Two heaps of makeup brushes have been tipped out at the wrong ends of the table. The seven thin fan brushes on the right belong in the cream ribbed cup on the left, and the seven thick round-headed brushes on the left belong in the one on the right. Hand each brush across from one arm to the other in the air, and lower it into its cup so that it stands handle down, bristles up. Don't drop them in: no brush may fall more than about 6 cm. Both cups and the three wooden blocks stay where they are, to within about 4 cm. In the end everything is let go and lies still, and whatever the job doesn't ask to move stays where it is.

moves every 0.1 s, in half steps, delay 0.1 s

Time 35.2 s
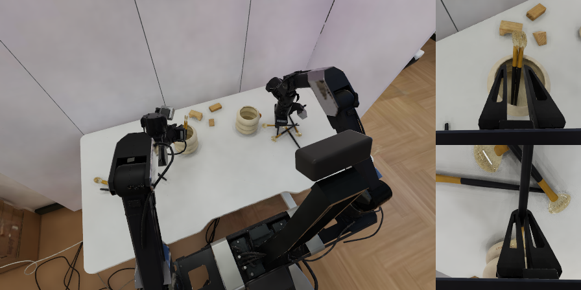C556 R568690405500600500489500401007 L463661383521549585598496479021

R498488501
R498490501
R498492501
R498496501
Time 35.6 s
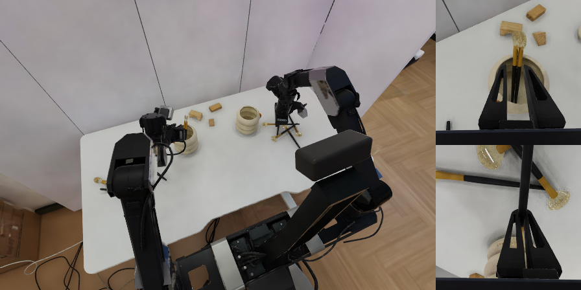C556 R568689405500600501489500401007 L463661383521549585598495479021

hold
hold
hold
hold
R492492485495502503494 L518498495498500491515
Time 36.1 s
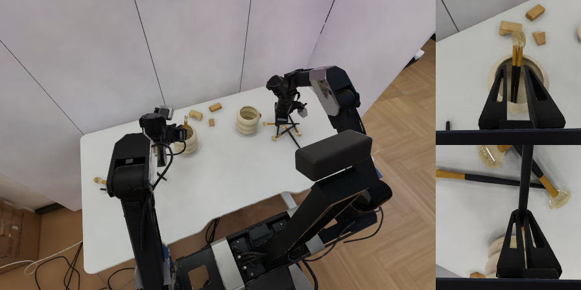C556 R568689405499600501489501401007 L463661383521549585598495478021

R485484473492504508494 L536496489497498482515
R476476460489504516494 L556492484497498474508
R472472451489504518494 L573486483498500470500
R471470446487504517494 L578486482498500470500
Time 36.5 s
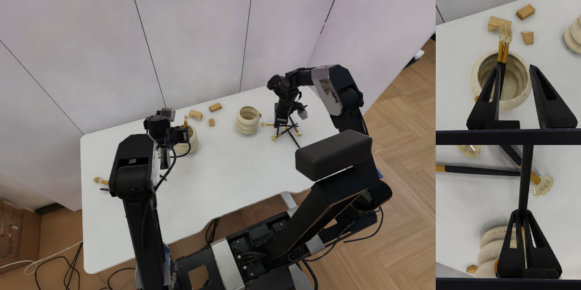C556 R564685398490599493485492402007 L471661380527548584596478482035

R469470448486506519494 L576486482498498470500
R468470450486506519494 L576488480498498468500
R470470452486506519494 L574488479498500468500
R465468453486506521494 L572490479498498470500
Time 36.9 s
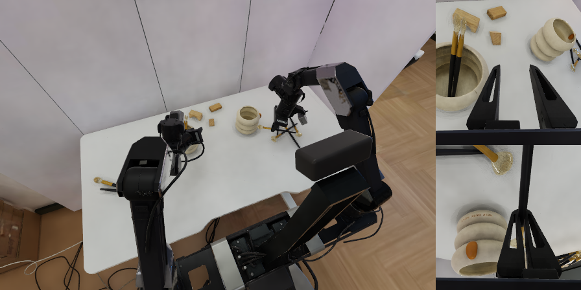C556 R557679389475596484482479404007 L486659377536542583588456484035

R465468453484506520494 L572488480498498470500
R463468454484506519494 L576486482498498470500
R462470456486506519494 L574488481496498470500
R460468458486504521494 L574488479496498470500
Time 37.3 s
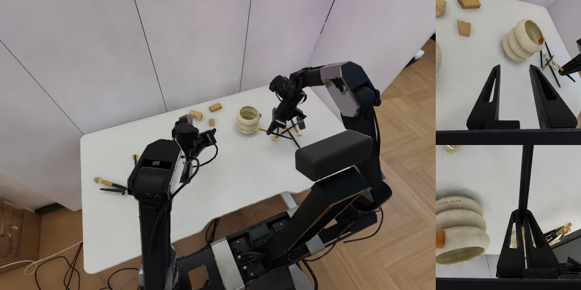C556 R550672380460588476480466408007 L499657373543536583576436488035

R462468458486506521494 L572490479498498470500
R459468462486506521494 L574490479498498470500
R460468464486506521494 L570496480495498472500
R473480476492502514494 L548498484498500483500
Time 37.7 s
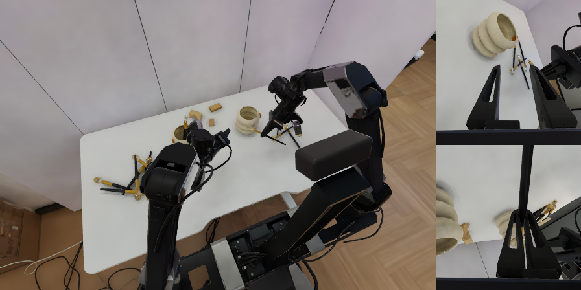C556 R541665373446578469482453414007 L512654369548528583561421492035

R478484481493502510494 L541496488500500485500
R476484483490504512494 L538496490498498483500
R476484483492502512494 L541498488498498483500
R481486484493502509494 L534498489497500487500
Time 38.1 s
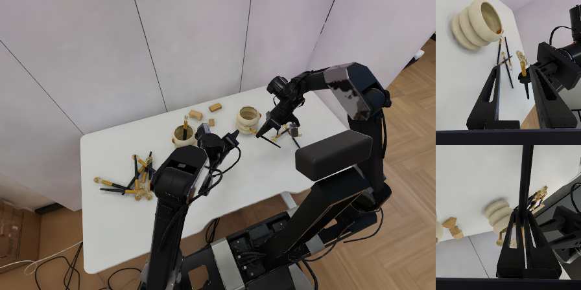C556 R537662370439571466484447417007 L519653367550523583551414493035

R489492489 L521500493500500494500
R490494491499500504494 L516498496500498494500
R490494493498500506494 L516498496498498493500
R490494491496500505494 L520498495500500494500
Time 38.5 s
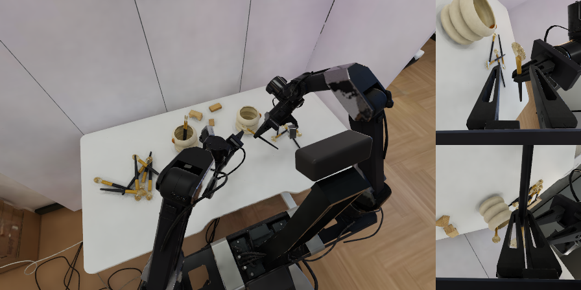C556 R535660368436568465485444418007 L522653366551522583547412494035

R490494491496500505494 L518496495500500492500
R488494490496500505494 L518498495500500492500
R488494490496502505494 L518498495500498494500
R493496494 L513498497
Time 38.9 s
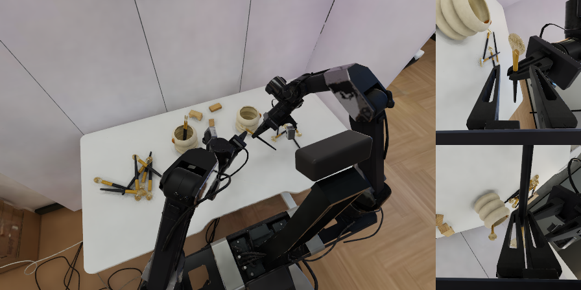C556 R533659367433565464486441420007 L525653365551519584543410495035

R497500495 L509498498
hold
hold
hold
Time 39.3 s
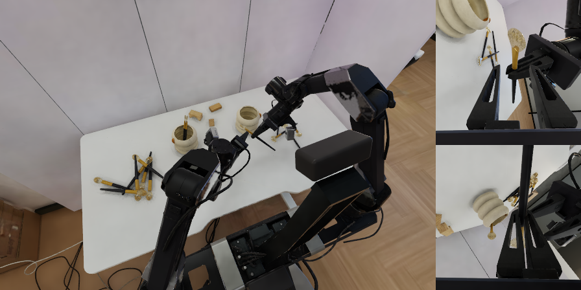C556 R533658367432564464486441420007 L526653365551519584542410495035

L513502514501502498488
L524504527499502498488
L528508535498502499493
L528506535
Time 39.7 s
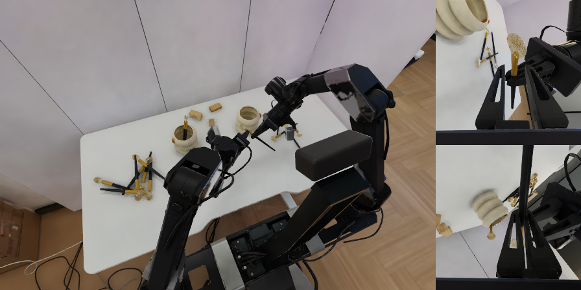C556 R533659366433564464486441420007 L529654369552520583542409495024

L516502523500500500476
L508500508502500501476
L504500501502500501489
L504498501500500500493
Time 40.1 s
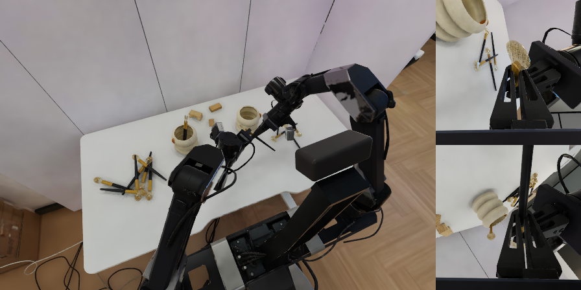C556 R533659366433564464486441420007 L531655372552520583542409496008

L502498501500500500493
L504496501501502498493
R500500500500498500514 L502498501
R500500500500500500514
R500500500500500500511
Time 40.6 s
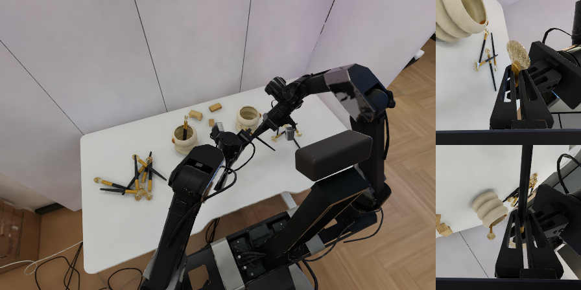C556 R533658366432564464487441420018 L531654372552520583542409495008

hold
hold
hold
hold
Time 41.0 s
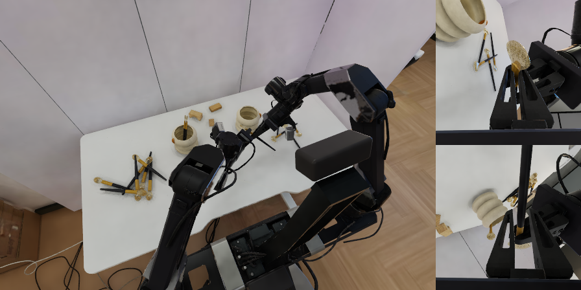C556 R532658366432564464487441420020 L531654372552519583541409495008

R514486510 L497500497
R529474516 L496498493
R536476529505498495500 L482494497502500509493
R539484532508492492500 L469492500504500516493
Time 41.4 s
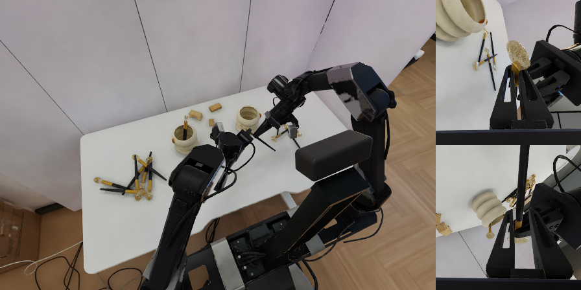C556 R537655368434566463488442419020 L531655371553520582543410495008

R538502535514486485500 L450482507508498523493
R541520538517482478500 L439482510507498527493
R540526536519478476500 L437482510507498527493
R538526535519478476500 L437480510509498527493
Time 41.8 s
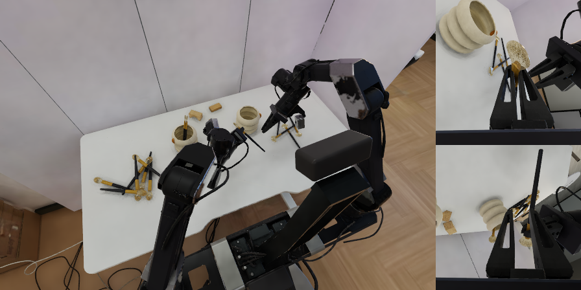C556 R545657374449578464494454411020 L521652373549525584558419490008

R536526535519478478500 L438482508507500529493
R536526535519476478500 L435482509507500529493
R536526535519478478500 L435478511509498527493
R536526535520478479500 L437480511509498527493
